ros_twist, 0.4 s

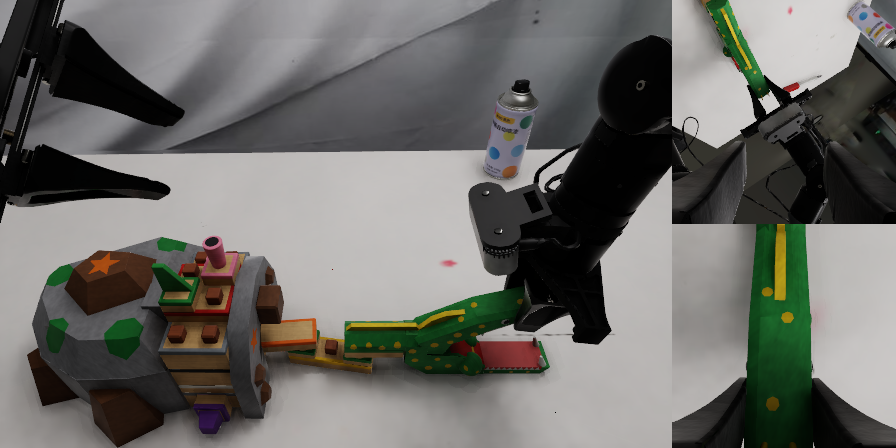R 297 -180 106, 0 18 -98, 100 -3 -1, 33. L 259 109 323, 28 -75 -60, 84 -12 54, 44. Camera 27 -15 471, 73 4 -68, 0 -100 -5

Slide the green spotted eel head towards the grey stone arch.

right_twist: {linear: {x: -0.006, y: 0.053, z: 0.001}, angular: {x: 0.00, y: -0.01, z: -0.01}}
right_gripper: {position: 0.021}
left_twist: {linear: {x: 0.000, y: 0.000, z: 0.000}, angular: {x: 0.00, y: 0.00, z: 0.00}}
left_gripper: {position: 0.043}
